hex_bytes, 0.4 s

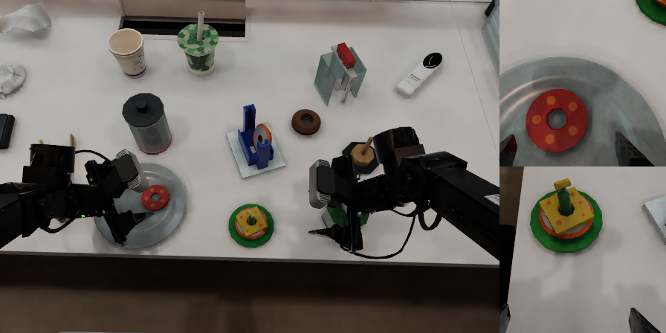R 131 664 262, -69 72 5, 8 1 100, 79. L -194 689 292, 61 72 33, 47 1 -88, 67. Camera 737, 2 88 47, 100 -2 0

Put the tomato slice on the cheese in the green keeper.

8008008008008008001677A878C83C8008008003BC
